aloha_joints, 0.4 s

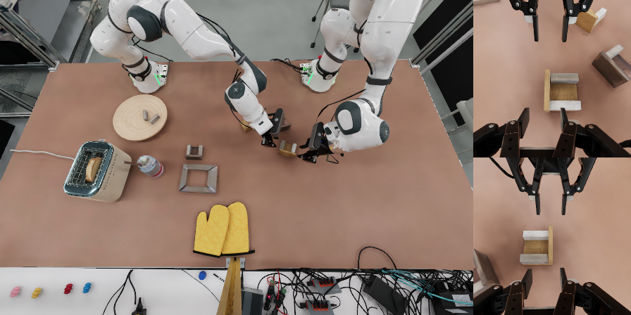R joints 67 49 -11 -82 40 161 -44, 438 204 108, 19 52 -83, 95 -30 3, 44. L joints -30 17 18 -127 -47 129 132, 487 329 96, -16 -47 -87, -95 33 0, 48. Camera 828 28 931, -35 -1 -94, 0 100 -1
[-0.523, 0.301, 0.318, -2.222, -0.814, 2.257, 2.308, 0.53, 1.177, 0.856, -0.194, -1.438, 0.698, 2.810, -0.769, 0.49]

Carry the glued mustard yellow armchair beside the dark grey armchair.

[-0.523, 0.302, 0.317, -2.221, -0.814, 2.257, 2.308, 0.53, 1.165, 0.950, -0.196, -1.306, 0.701, 2.781, -0.722, 0.49]
